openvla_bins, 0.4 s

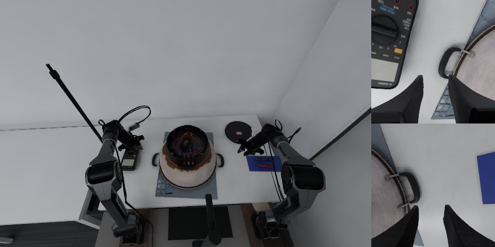R 307 156 877, -30 54 79, 90 43 4, 30. L -263 142 897, 30 56 77, 89 -45 -2, 30. Camera 891, -2 -65 -76

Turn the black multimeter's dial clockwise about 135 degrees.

149 133 126 116 170 164 87 115 124 131 117 86 92 86
